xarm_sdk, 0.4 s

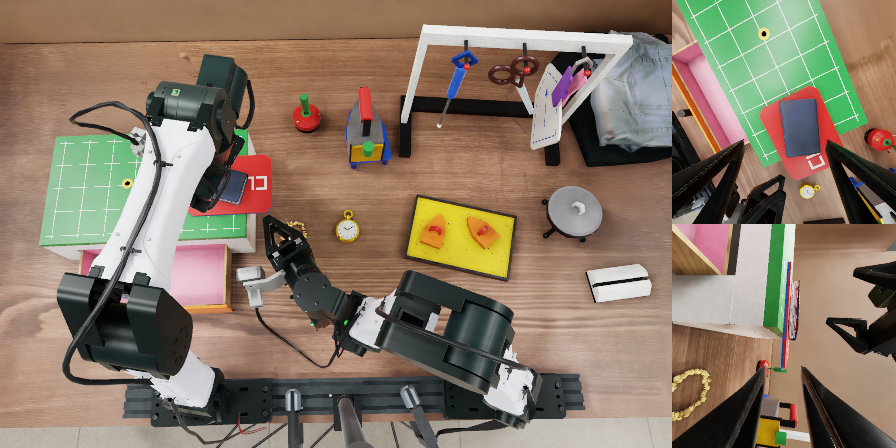R 287 143 115, 84 52 -11, 10 6 99, 35. L 345 243 197, 11 31 -94, 91 -41 -3, 83. Camera 25 35 903, 32 0 -95, -2 -100 0
right.set_servo_cartesian([286.6, 143.3, 114.8, 96.5, 0.1, 121.9])
right.set_gripper_position(314)
left.set_servo_cartesian([344.7, 243.4, 196.7, -178.4, -19.1, 65.2])
left.set_gripper_position(743)

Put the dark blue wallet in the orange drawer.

right.set_servo_cartesian([286.6, 143.3, 114.7, 96.6, 0.2, 121.8])
right.set_gripper_position(310)
left.set_servo_cartesian([361.6, 241.3, 191.2, -179.6, -21.1, 71.3])
left.set_gripper_position(749)
